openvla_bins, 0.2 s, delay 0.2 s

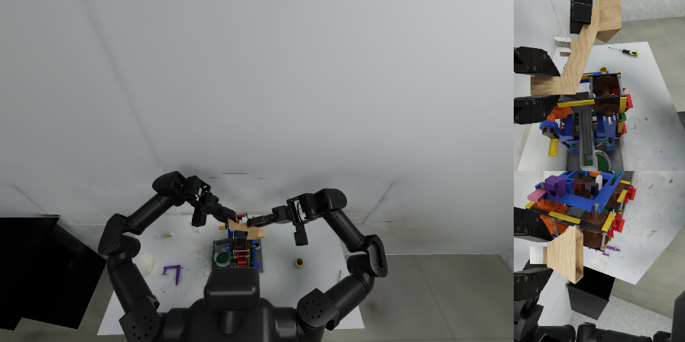R -18 221 906, -81 36 47, -57 -24 -79, 39. L -112 214 969, 59 54 60, -81 36 47, 26. Camera 1232, 2 -67 -74

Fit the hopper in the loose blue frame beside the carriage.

124 130 131 128 128 128 94 128 128 128 128 128 128 0
